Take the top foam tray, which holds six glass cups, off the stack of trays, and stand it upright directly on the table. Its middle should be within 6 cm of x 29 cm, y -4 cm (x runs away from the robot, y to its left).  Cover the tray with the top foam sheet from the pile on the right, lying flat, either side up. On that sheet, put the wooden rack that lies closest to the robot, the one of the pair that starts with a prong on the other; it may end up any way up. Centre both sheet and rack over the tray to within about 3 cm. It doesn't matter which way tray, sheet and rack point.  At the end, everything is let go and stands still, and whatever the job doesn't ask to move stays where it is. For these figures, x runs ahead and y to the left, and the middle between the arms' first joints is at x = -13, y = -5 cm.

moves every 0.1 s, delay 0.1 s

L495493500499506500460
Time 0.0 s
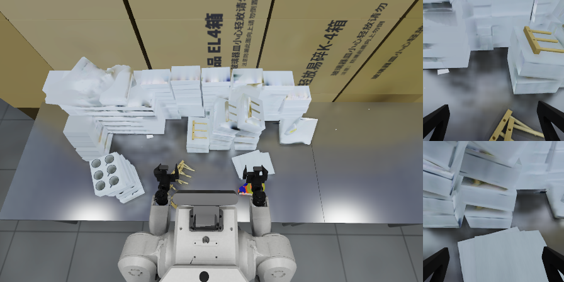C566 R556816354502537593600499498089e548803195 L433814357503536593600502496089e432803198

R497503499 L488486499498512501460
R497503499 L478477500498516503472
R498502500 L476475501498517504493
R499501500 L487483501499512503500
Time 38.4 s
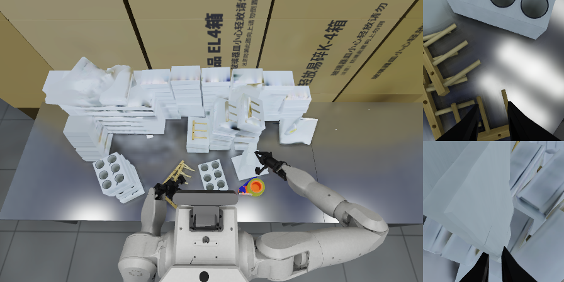C566 R558817375439537570477407529012e644741260 L445838326537589528559501419029e422805204

R466499496500508502490 L483519489499492499500e533498484
R466497496501508503490e491521502 L486521490499492498500
R466498496500508503490e490524502 L487521491500493499500
R467501494500508502490 L483521491500493500500
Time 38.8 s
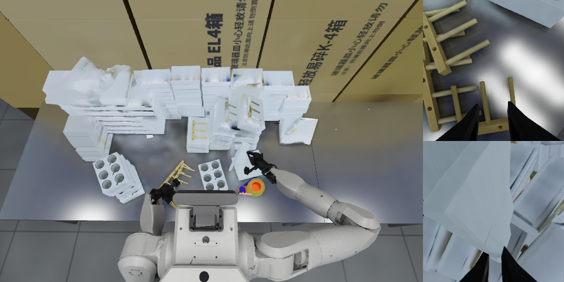C566 R546815376448534578483406530012e641748262 L438845323535588532567500426029e430803199

R465503492499508502490 L483521491499492500500
R466501494500508502490 L485521491499493499500
R465499495500507503490 L486520492500493499500
R466499496500507503490 L491512494500496500500
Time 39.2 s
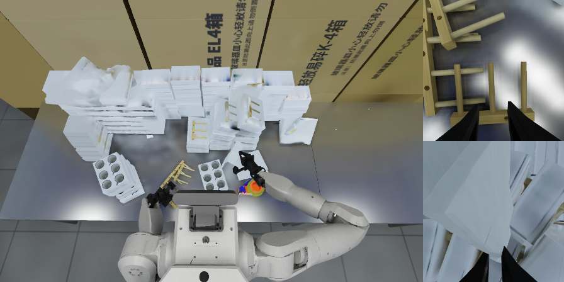C566 R534815375457533584489406531012e636757265 L431853321531588535574501433029e435802196

R466499496500508502490 L498504496
R466499495500508502490 L502500500
R464499495500507503490 Le492499499
R465499495501507503490e473534504 Le491499499
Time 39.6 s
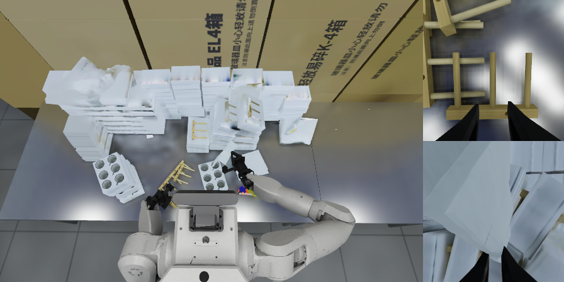C566 R524814375465532588494405532012e629766269 L431856319531589534575499434029e436802194

R466499495501508502490e470536502 L498499501
R465501493500508502490 L498500500
R465499495500508503490
R466497498501508503490
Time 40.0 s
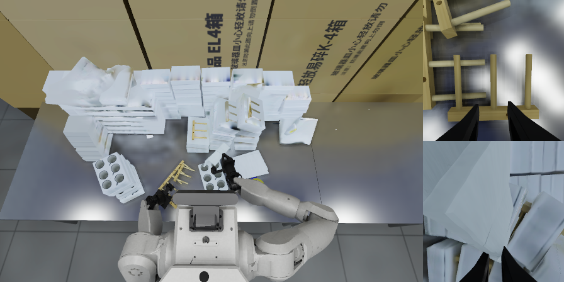C566 R511815372475531592500405533012e618779270 L430855320531589535575500433029e434802195

R466497498501508502490e458538493
R467499497500508502490e446550470
R467503494499510503490e434557454
R466514488498510502490e424557444
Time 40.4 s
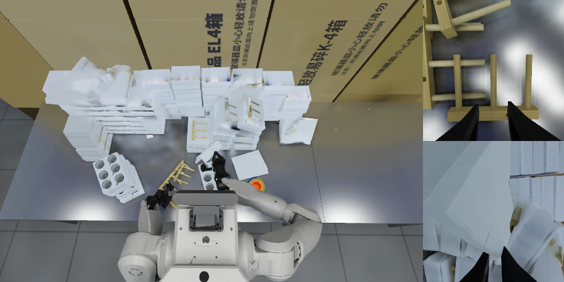C566 R500811374483527595506404529012e603792269 L430855320531589535575500434029e434802194

R465520487498511502490e417553440
R477529484496509501490e433540442
R489535483496506500490e450528445
R502538478495504499490e469517447
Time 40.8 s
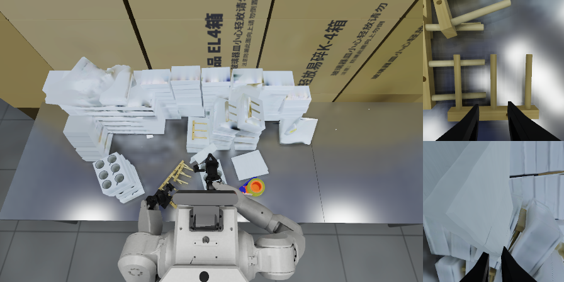C566 R492815371492528596510405529012e585805253 L430855320531589535575500434029e434802194

R510538474495502498490e486508452
R516532474495501497490
R517524476496500497490
R519518480498500498490e500498463
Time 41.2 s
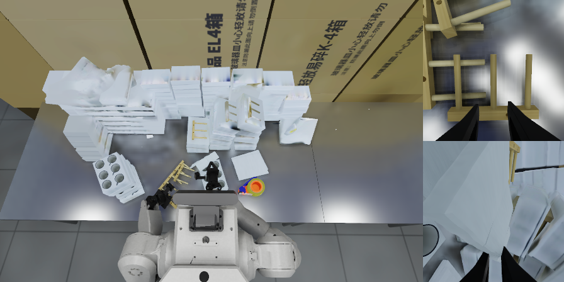C566 R495828362494535594508407535012e579808238 L430855320531589535575500434029e434802194

R521517481499500498490e494499457
R519520477498501498490e493498455
R512525470496500498490
R511524473496499499490
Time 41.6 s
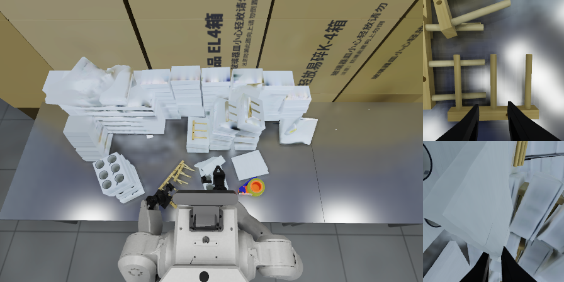C566 R505836355496537593505407537012e579807225 L430855320531589535575500434029e434802194

R515519479498500498490e497494467
R518518482499500498490e493495466
R518521480498501498490
R503517482497499500490
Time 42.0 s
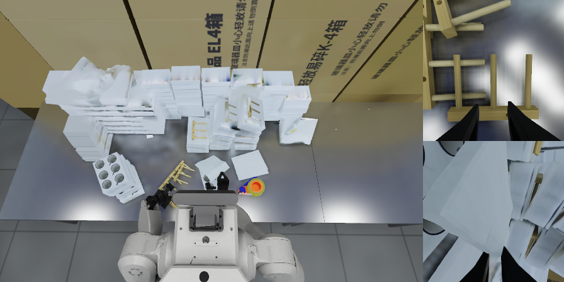C566 R511841350498537593503407538011e578805215 L430855320531589535575500434029e434802194

R505514486e493497482
R509513490499500499490e491497481
R511514489
R505511490
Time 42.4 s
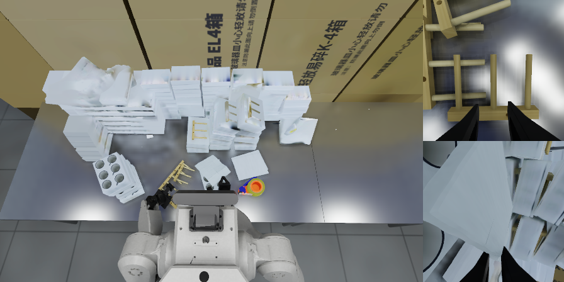C566 R514847345498540592503408540011e577803208 L430855320531589535575500434029e434802194

R503508493
R505507494499500499490e494498490
R505508494e493498489
R504508493
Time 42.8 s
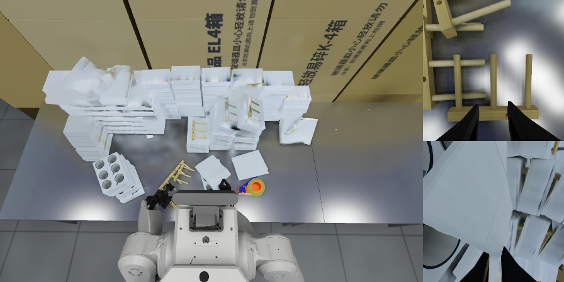C566 R515849342497541591502409541011e576803205 L430855320531589535575500434029e434802194

R503507494
R504506495
R504506495
R504505496
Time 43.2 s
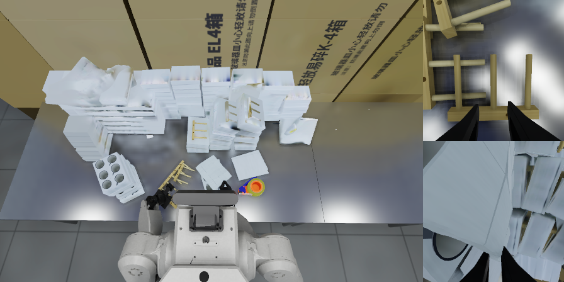C566 R515851340497541591502409541011e575802203 L430855320531589535575500434029e434802194

R502503498e496499496
R502501500e496500497
R502501500
hold
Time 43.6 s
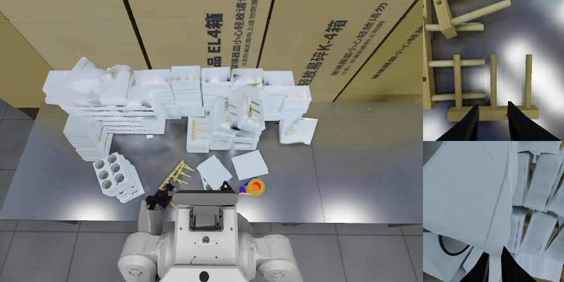C566 R516852340497541591502409541011e575802202 L430855320531589535575500434029e434802194

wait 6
R497500496499498499490
R493499492499496499490
R492499491500495500490
R492500490500495500490
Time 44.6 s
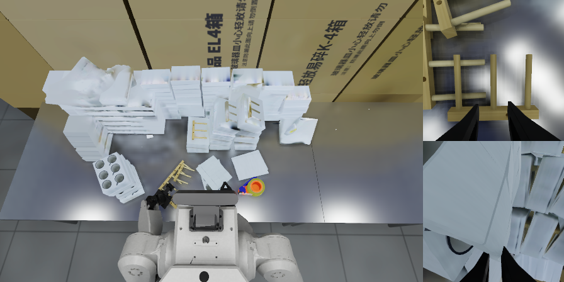C566 R515853339495542591500409542011e575801202 L430855320531589535575500434029e434802194

R495500493500497500515
R499498498500499500515
R500497500501500500513
R500497501
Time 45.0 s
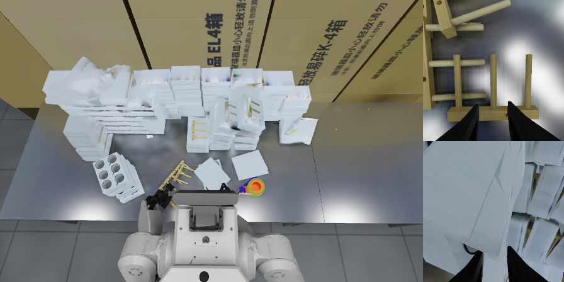C566 R513854336492543590498410543024e576801201 L430855320531589535575500434029e434802194

hold
hold
hold
R505499494500499500500
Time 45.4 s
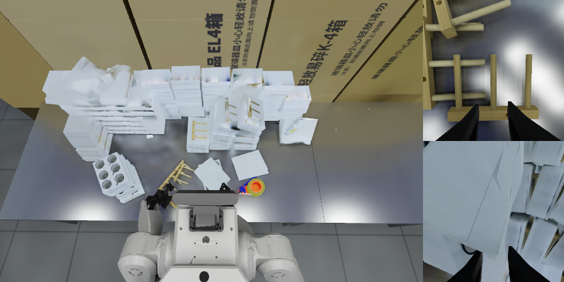C566 R513853336492542590498409542025e577800200 L430855320531589535575500434029e434802194

R510499488500498500500
R514503484500497500509
R515507482499497500509
R517509484499498500505
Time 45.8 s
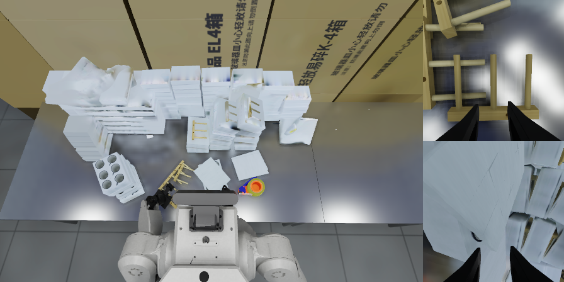C566 R516854330488542590497409542032e582797197 L430855320531589535575500434029e434802194

R516511485
R517499483
R519486481499499500500
R522467485
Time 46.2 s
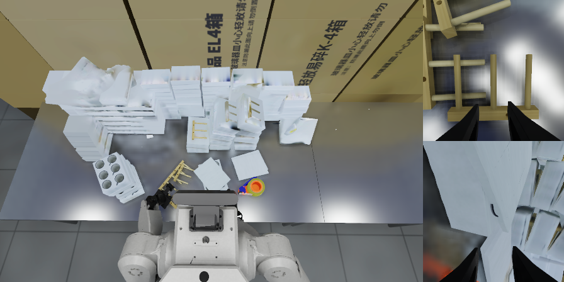C566 R523853324487542590497409542032e588791192 L430855320531589535575500434029e434802194

R523456490501501500500
R525457496502504502500
R526465497503506504500
R525474497503506505500
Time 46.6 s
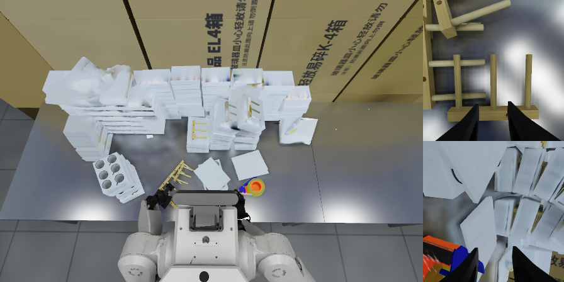C566 R532835323489538592501408538032e597783187 L430855320531589535575500434029e434802194

R524480496502506504500e514484492
R513490496500504502500e511490498
R505497499
hold
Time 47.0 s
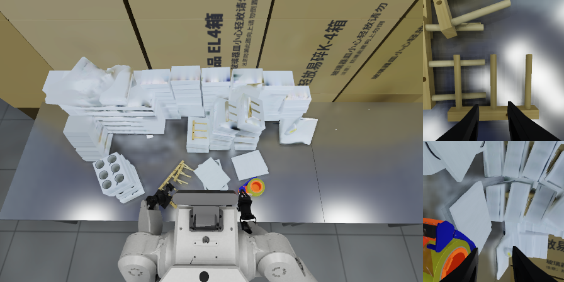C566 R538832321493537592506408538032e600779184 L430855320531589535575500434029e434802194

hold
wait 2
L502509503
L505517505500502500500
L507523506
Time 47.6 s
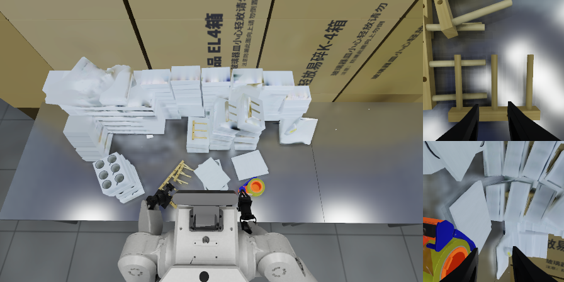C566 R539832321494537593506408538032e600779184 L431858320531589534574500433029e434802195

L507523508500503500500
L506521509e494504509
L507519508e494504509
L505518507
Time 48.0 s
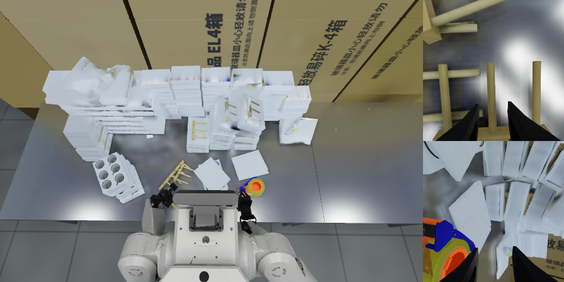C566 R539832321494537593506408538032e600779184 L435867323533588533573499431029e434804198

L502518508
L503511505500500500470
L503503503500500500470
L501500501500500500485
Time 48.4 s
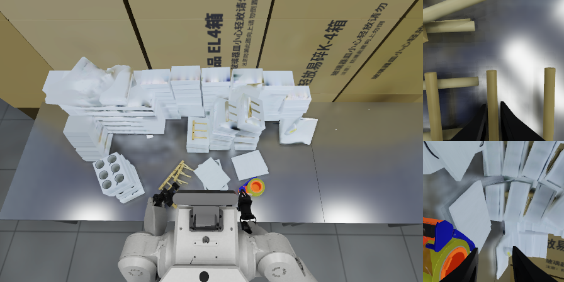C566 R539832321494537593506408538032e600779184 L435871324532589533573499431009e434805201

L500500501500500500492
L500500500500500500492
L500500500500500500492
L500486500
L500471500
L500463502e487497495
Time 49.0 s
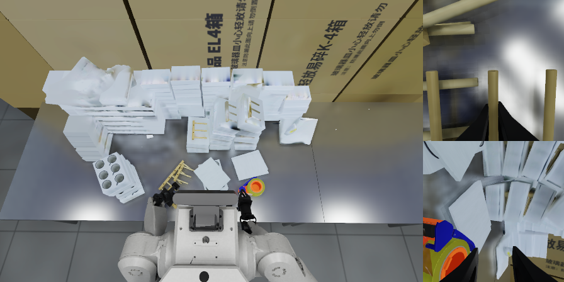C566 R539832321494537593506408538032e600779184 L436866325532589533573499432009e433804200

L498466500e486497495
L497482499
L499494499
hold
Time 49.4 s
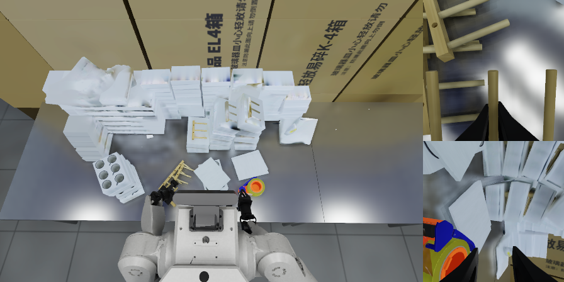C566 R539832321494537593506408538032e600779184 L435857325532588534572501431009e430804199

hold
L510494503499503500492
L521487508499505501492
L528481513500506501492
L525477518501505501492e504508518
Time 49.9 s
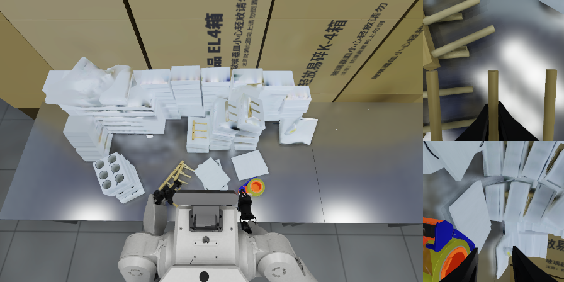C566 R539832321494537593506408538032e600779184 L443854326533589530569499427009e430805202

L523479517501505501492e508508519
L525481516501505501492
L530484514500506500492
L527486515500506501492e513508521
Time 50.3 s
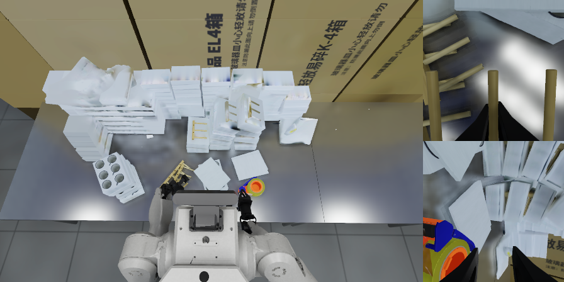C566 R539832321494537593506408538032e600779184 L455848331535590527563499422009e432807208

L522489516500505502492e519508521
L527490517501505500492
L533492514500506499492
L526496514500505501492e514505521
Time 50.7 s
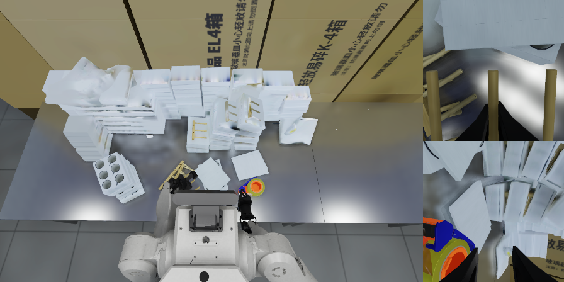C566 R539832321494537593506408538032e600779184 L466843336535590524556500417009e436810216

L522497515500505502492e516505521
L528497515500505500492
L532498514499506499492
L527499515499506501492
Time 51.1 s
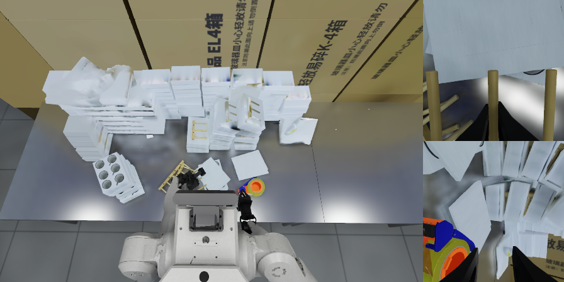C566 R539832321494537593506408538032e600779184 L476843340535591520549500413009e440812224

L524500516500506502492
L525500516500505501492e513502522
L526501514500505501492e514502521
L529500514500505500492
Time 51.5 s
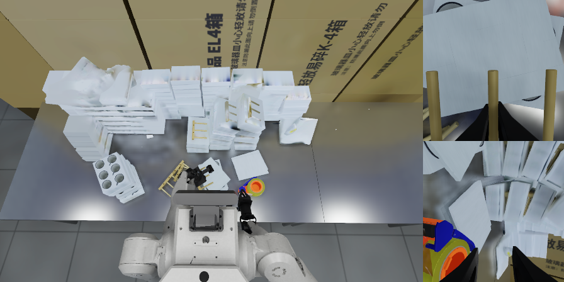C566 R539832321494537593506408538032e600779184 L485844345534593517544501410009e443813232

L529499514499506500492
L527500515499506501492
L524505515500505501492
L522508512500505500492
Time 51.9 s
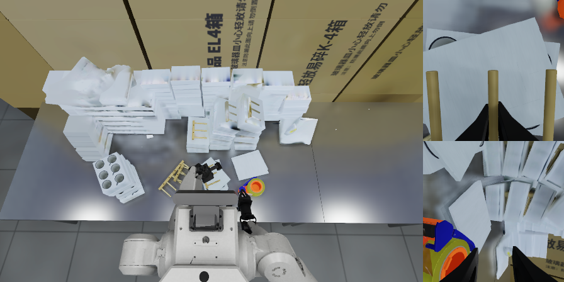C566 R539832321494537593506408538032e600779184 L497845350534593513536500407009e448813239

L513506507
L506510503
L504514502
L503515501e496500502
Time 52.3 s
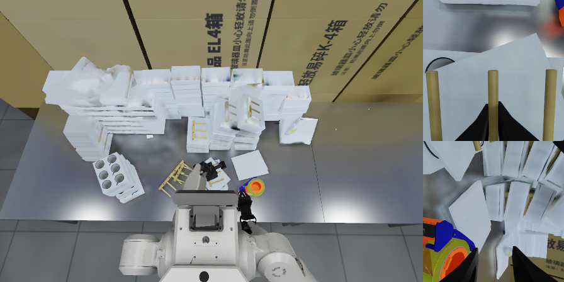C566 R539832321494537593506408538032e600779184 L500849352534593513534501406009e450813243

L503509499e494501503
L500507500
L497507502
L498508502
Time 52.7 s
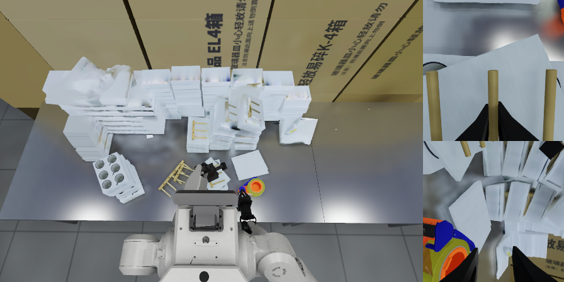C566 R539832321494537593506408538032e600779184 L501853352534593512533500406009e449813243

L500508500
L500508500
L500507500
L501505500
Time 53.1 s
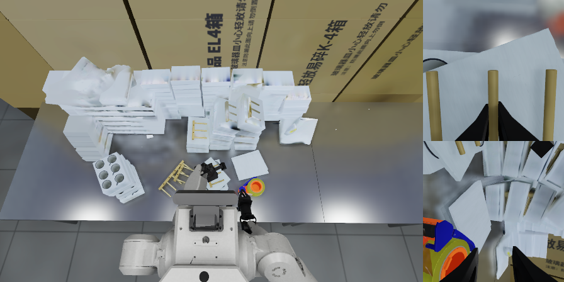C566 R539832321494537593506408538032e600779184 L501855352534593513533501406009e449813243

L501502499
Le496500501
Le496500502
hold
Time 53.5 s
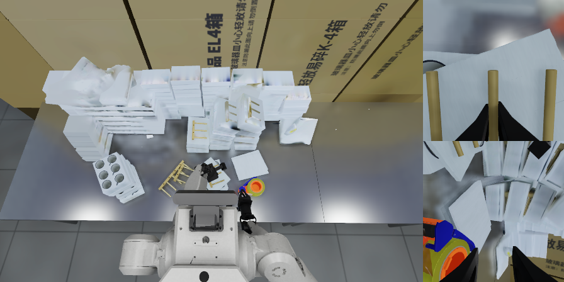C566 R539832321494537593506408538032e600779184 L502856352535593512533500405009e449813243

L498501500
hold
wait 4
L500500501500501501526
L500500500500501501526
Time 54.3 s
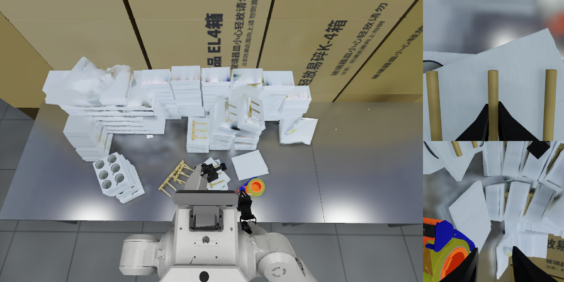C566 R539832321494537593506408538032e600779184 L502856352535593512533500405011e449813243

L500500500500500500520
hold
hold
hold
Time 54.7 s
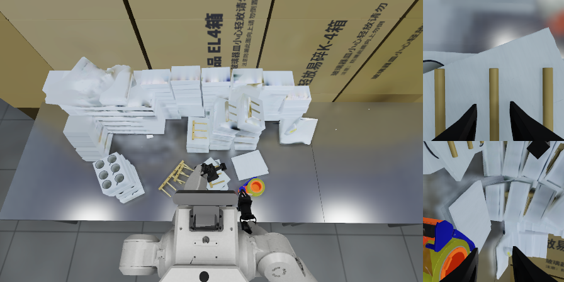C566 R539832321494537593506408538032e600779184 L501856352535593512532500405033e448813243

hold
L496487498
L491474497
L483464496
L479462495
L475463493
